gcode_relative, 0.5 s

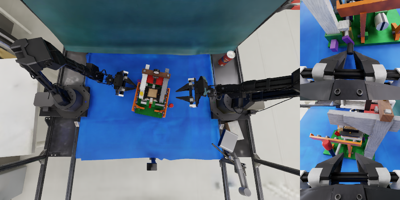R 30 -151 128, 0 91 -42, 100 0 1, 28. L 98 103 36, -6 -87 -50, -97 17 -18, 16. Camera -147 15 801, 21 -2 -98, 2 -100 2

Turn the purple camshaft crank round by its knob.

T1 G91 G1 X0.0 Y0.0 Z0.0 A0.0 B0.0 C0.0 S28.8
T2 G91 G1 X-4.6 Y0.7 Z12.8 A0.2 B0.0 C0.0 S0.0
